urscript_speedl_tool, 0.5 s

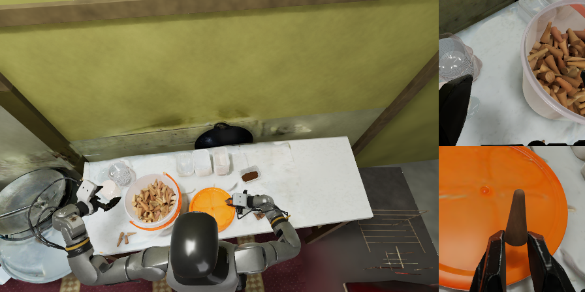R 41 1057 349, -79 58 18, 8 -20 98, 16. L -395 847 313, 41 59 69, 88 -5 -48, 82. Camera 1114, 0 86 52, 100 0 0

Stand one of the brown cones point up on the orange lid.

speedl(in_tool([0.007, 0.018, 0.021, -0.28, 0.31, 0.51]), a=5) # right
rq_move(214) # right
speedl(in_tool([0.000, 0.000, 0.000, 0.00, 0.00, 0.00]), a=5) # left
rq_move(0) # left
